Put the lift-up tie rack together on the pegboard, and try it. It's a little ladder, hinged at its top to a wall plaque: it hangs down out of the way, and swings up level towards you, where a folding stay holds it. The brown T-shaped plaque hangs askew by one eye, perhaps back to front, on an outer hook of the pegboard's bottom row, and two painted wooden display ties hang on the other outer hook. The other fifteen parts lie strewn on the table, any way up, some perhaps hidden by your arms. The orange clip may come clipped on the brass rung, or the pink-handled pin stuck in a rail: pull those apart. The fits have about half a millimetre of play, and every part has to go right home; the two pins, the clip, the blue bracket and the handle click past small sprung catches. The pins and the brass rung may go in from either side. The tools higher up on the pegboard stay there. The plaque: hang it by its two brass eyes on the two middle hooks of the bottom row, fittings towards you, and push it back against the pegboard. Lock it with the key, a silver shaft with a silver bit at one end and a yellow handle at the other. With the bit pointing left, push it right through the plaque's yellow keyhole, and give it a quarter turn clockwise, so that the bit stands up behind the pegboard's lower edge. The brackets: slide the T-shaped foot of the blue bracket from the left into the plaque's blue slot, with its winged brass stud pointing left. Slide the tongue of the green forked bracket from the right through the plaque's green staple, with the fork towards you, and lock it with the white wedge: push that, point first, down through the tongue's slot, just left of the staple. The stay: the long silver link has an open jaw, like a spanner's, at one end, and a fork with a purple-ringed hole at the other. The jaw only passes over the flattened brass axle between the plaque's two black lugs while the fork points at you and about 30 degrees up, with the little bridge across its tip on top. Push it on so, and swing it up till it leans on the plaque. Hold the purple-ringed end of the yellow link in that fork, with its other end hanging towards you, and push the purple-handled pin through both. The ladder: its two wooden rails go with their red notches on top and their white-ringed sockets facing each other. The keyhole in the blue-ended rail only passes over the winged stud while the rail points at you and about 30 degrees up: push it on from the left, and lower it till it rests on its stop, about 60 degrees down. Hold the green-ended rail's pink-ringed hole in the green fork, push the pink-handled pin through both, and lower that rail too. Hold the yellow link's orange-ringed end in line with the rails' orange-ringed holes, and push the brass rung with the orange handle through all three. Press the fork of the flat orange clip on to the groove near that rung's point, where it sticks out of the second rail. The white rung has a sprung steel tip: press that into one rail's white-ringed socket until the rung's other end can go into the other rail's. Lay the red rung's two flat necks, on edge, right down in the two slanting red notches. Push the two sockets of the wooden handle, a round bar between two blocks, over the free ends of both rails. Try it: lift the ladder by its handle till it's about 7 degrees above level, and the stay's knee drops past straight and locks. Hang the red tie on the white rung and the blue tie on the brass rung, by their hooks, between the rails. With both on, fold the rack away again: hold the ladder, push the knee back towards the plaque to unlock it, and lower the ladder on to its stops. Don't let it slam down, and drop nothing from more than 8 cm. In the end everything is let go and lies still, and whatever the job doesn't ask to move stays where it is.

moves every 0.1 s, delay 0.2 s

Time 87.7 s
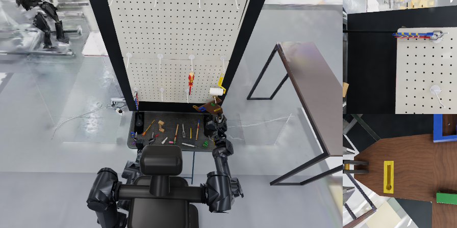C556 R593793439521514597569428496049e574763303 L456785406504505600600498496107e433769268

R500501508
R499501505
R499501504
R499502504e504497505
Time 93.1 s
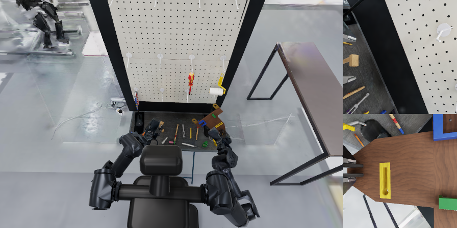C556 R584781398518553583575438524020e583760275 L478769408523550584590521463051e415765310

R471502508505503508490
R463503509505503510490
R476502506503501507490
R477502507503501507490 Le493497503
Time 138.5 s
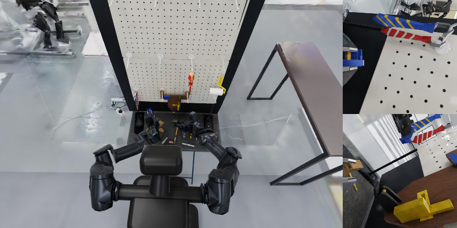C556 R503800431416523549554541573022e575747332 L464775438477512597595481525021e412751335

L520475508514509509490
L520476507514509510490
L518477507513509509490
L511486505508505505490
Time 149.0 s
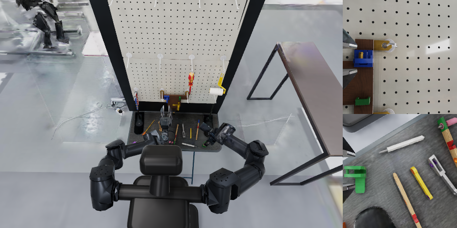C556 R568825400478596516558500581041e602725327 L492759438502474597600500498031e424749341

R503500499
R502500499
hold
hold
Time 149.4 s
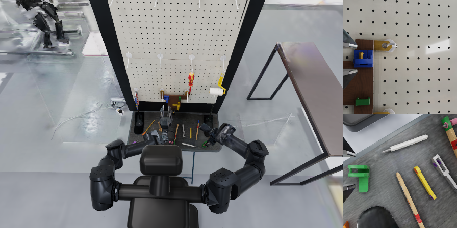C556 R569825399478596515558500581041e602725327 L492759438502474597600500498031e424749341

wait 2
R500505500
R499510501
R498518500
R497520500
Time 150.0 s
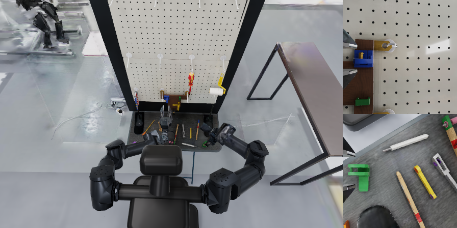C556 R569826400478596516558500581041e602726327 L492759438502474597600500498031e424749341

R497518499
R498514500
R499512500
R499510500
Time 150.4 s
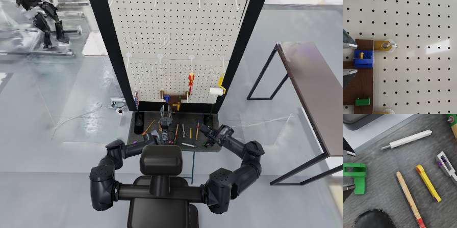C556 R568832401478596515558500581041e599729329 L492759438502474597600500498031e424749341

R499509499
R498509500
R499508499
R498507499
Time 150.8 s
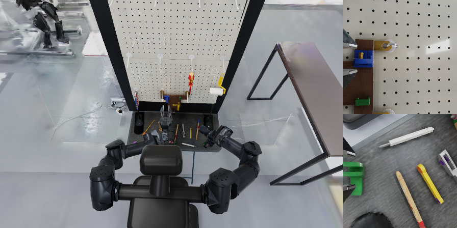C556 R568836401478596516558500581041e597731329 L492759438502474597600500498031e424749341

R499506500
R499504500
R500503499
R500502499499500499460
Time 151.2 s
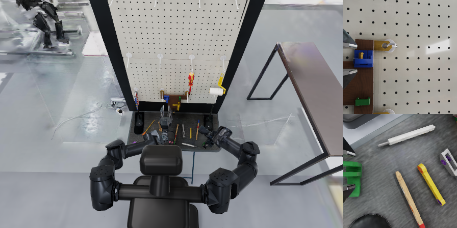C556 R567837401478596515558500581041e596732330 L492759438502474597600500498031e424749341

R500502498499500499460
R499501500500500500471
R500500500500500500481
R500500500500500500481
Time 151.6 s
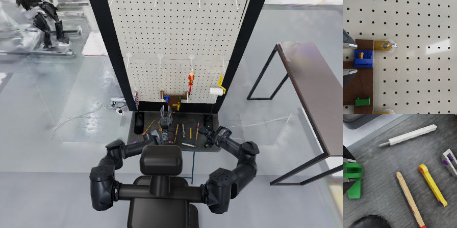C556 R567838401479597515558500581021e596732330 L492759438502474597600500498031e424749341

R500500500500500500480
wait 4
R500496499 L501501500499502500500
R500492498 L502503501498504500500
R500482498 L505505502496509501500
R500474499 L507507502494513501500
R499470503503497497490 L507508503492515502500
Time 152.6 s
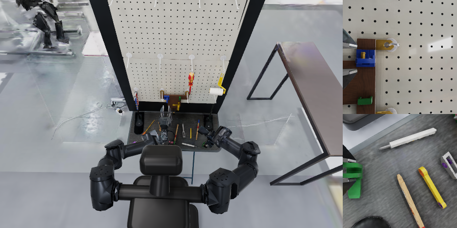C556 R567835399479597514558501582021e597730329 L493761439508478597600500491031e421748341

R497471506504494494490 L509509503491516502500
R492474509505491491490 L509508503492516502500
R491477512507489489490 L509509503492516502500
R488479513507487488490 L508509504492516502500
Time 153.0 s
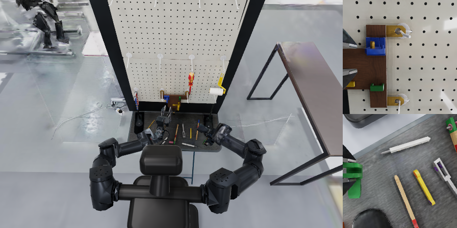C556 R566824401486598517551493585021e600725330 L496765440531491595595500469031e414745341

R487479513507487487490 L508509504492516502500
R486479513507486488490 L507509504491516502500
R486479514507486488490 L507509504491516502500
R488480513506487487490 L507508505492516502500
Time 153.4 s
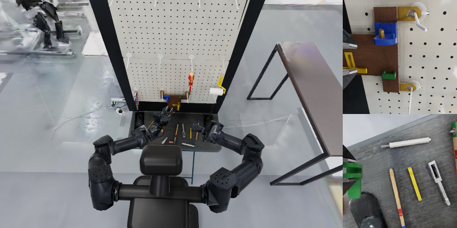C556 R563815406500597525532476592021e599721334 L500770441553504585585496447031e409741343

R486479513506487488490 L507509505492516502500
R487479513506487488490e491492512 L506509505492515502500e504494506
R488479513507487487490e490492512 L506509505492515502500e508494508
R487481511507487488490 L507507505492514501500
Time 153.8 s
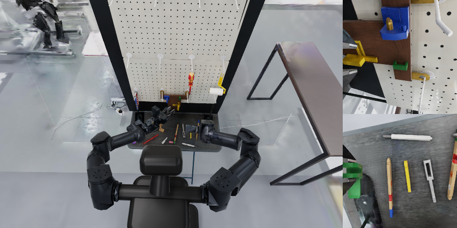C556 R559807411513593535509464593021e595717339 L503775442572516568570491429031e409737346

R487481511506486488490 L506507506493513502500
R489480513506487487490 L506504505495509501500
R489479513507487487490 L504503504497506501500
R488479513507487487490 L503503500498503501500
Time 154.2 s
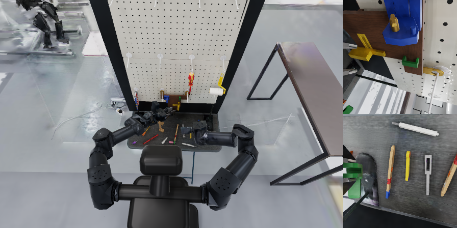C556 R555799416522586547484456588021e591712344 L505778444582523552556484419031e413735349

R489479512506487487490
R488479513507487487490 L502500498
R489478514507487486490 L502500499
R488479512506487486490
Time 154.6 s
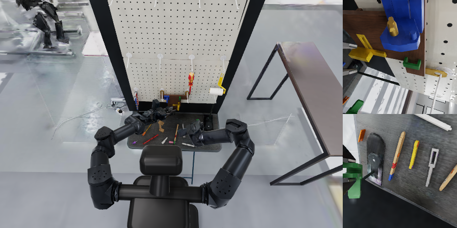C556 R551791421527576559460453579021e585705350 L506778444583524550554483418031e415734350

R489478513507487487490
R489479513507486487490 L502500498
R490479513507487486490 L502500498
R489479513507487486490 L502500499
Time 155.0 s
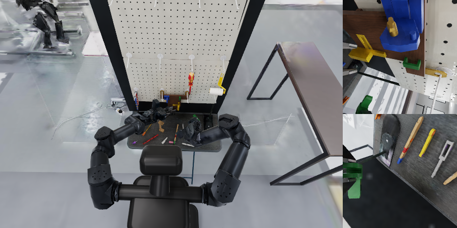C556 R546783426528565571438456565021e578698354 L505778444583524550554483418031e415734350

R489478513507487487490e486483505
R490478513506487487490e487484504
R491480512506487487490 L502500499
R489479513507487487490 L502500499
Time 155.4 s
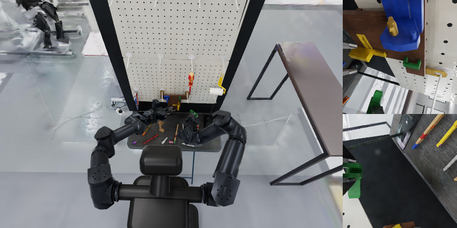C556 R542775431525552581420464548021e572691357 L505778444583524550554483418031e415734350

R489479513507487486490
R489478514507487486490
R489477514507487487490
R489477514508487487490e494489500
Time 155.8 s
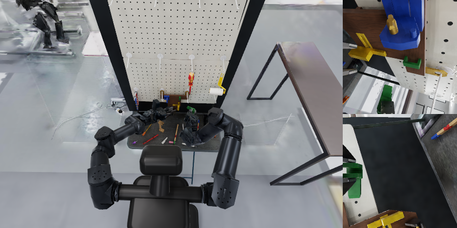C556 R537767436518541590407478529021e566685358 L506778444583524550554483418031e415734350

R490478514508488487490e498492499
R499488509504494492490
R497490509503495494490
R493489510503494494490
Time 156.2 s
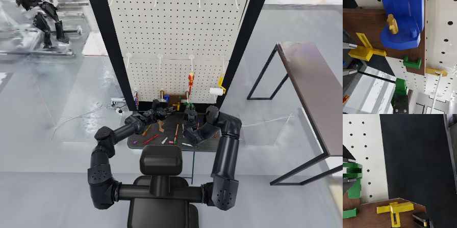C556 R534760440509531595401491512021e564681358 L506778444583524549554483418031e415734350

R493489510504494494490e507499498
R496492506503496497490e513504498
R502497506501500499490
R498499507
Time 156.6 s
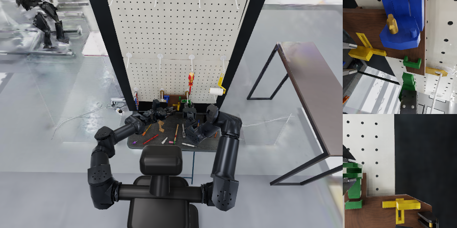C556 R531756443504526596400498504021e564680358 L506778444583524549554483418031e415734350

R495498508501499499490e507506499
R494498507e509507499
R501499505
R499499505
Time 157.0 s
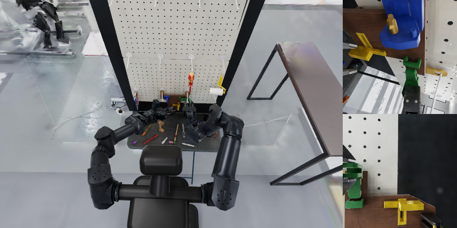C556 R530755446503526597400500503021e566681357 L506778444583524549554483418031e415734350

R498500506
R498500504
R498501501e504503499
R498501500e505503499
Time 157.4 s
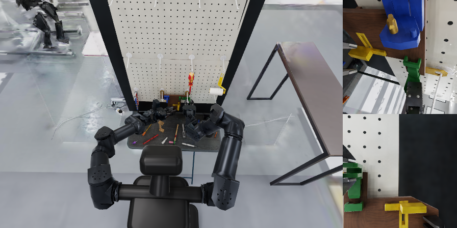C556 R530755448504525597400500504021e567682357 L506778444583524549554483418031e415734350

hold
hold
hold
hold
